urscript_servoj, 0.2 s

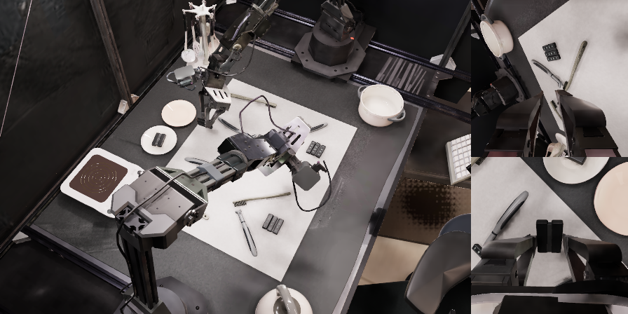R joints -23 14 21 9 27 16, 179 -23 67, 12 47 -87, 71 -66 -26, 27. L joints -9 9 26 18 9 85, -66 -31 122, -4 -71 -70, 37 64 -67, 14. Camera -244 589 989, 27 -49 -83, -88 -48 0
servoj([-0.4098, 0.2431, 0.3582, 0.1512, 0.4731, 0.2859]) # right
rq_move(134) # right
servoj([-0.1589, 0.1552, 0.4608, 0.3152, 0.1657, 1.4879]) # left
rq_move(192) # left

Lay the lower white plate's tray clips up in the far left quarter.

servoj([-0.3453, 0.1640, 0.5068, 0.1752, 0.2765, 0.3449]) # right
rq_move(255) # right
servoj([-0.1378, 0.1173, 0.5439, 0.3013, 0.0301, 1.4078]) # left
rq_move(187) # left
